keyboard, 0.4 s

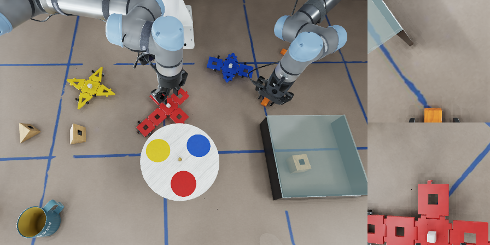R -15 727 428, 0 100 1, 73 -1 68, 51. L 366 802 470, 0 100 0, -83 0 56, 50. Camera 819, 4 91 41, 100 -5 0

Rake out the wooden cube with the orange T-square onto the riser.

R> f1 x1 L> x1
